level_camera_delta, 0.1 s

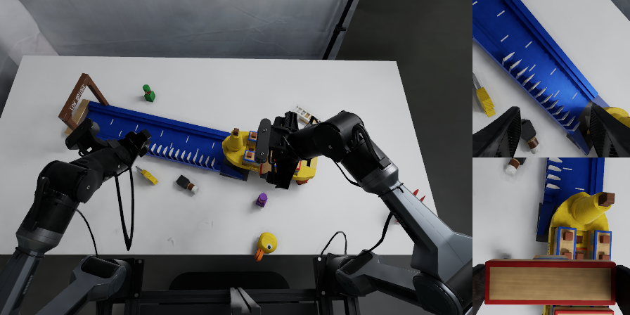R 89 600 256, -38 90 21, 16 -16 97, 95. L -219 610 275, 17 77 62, 76 -50 41, 53. Camera 851, 2 92 38, 100 -2 0

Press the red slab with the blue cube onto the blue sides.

R493525538491507498459 L500500500500500500499
